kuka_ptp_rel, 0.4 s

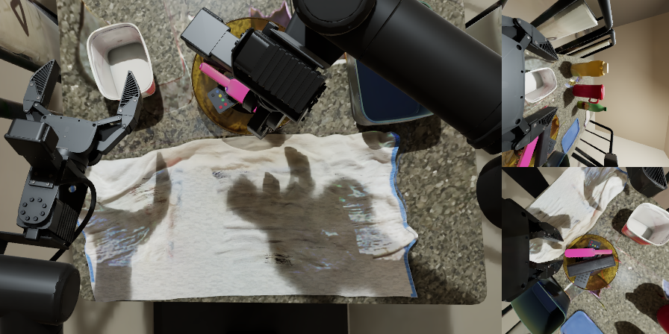R joints -79 -16 82 -71 -145 89 -69, 406 -38 133, -3 -2 -100, 80 -60 -1, 49. L joints 21 13 3 -137 14 39 -1, 471 226 175, 94 -14 -30, -15 -99 1, 108. Camera 287 -3 857, 4 0 -100, 1 -100 0

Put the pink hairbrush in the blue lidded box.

R: PTP_REL {A1 -2.35, A2 0.62, A3 2.45, A4 0.07, A5 3.86, A6 -0.49, A7 7.17}
R: GRIP(46.9)
